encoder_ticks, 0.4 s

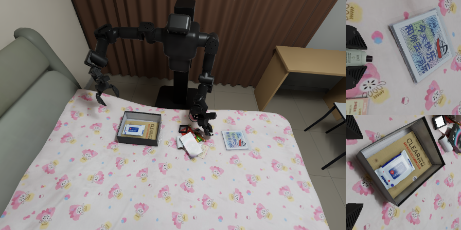R joints -72 -90 79 -99 -42 28 58, 450 -432 274, 23 41 -88, 86 -50 0, 108. L joints -11 1 -4 -88 58 11 90, 452 311 59, 8 50 -86, 97 -25 -5, 30. Camera 1249 140 1185, -64 -10 -76, -16 99 0
1234,1025,2951,919,1571,2367,2705,108,1923,2056,1998,1052,2707,2173,3071,30

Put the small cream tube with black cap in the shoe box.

1234,1025,2951,919,1571,2367,2705,107,1937,2060,1993,1017,2708,2210,3072,16
